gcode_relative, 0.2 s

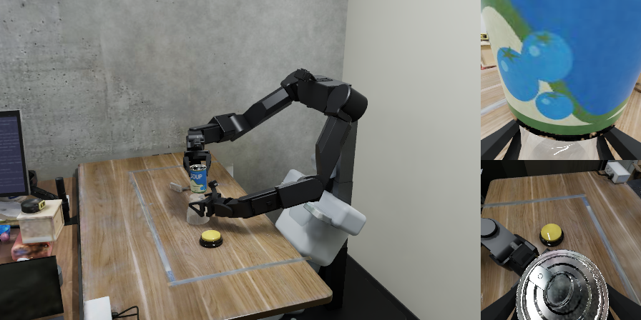R 576 61 205, 17 81 -56, 98 -20 1, 65. L 586 53 80, 66 -75 -5, -75 -66 2, 70. Camera 1006 1678 870, -33 -88 -34, -94 35 0

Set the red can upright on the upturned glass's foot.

T1 G91 G1 X1.6 Y-0.9 Z-3.5 A-0.5 B0.4 C-0.4 S24.4
T2 G91 G1 X0.0 Y0.0 Z0.0 A0.0 B0.0 C0.0 S29.1
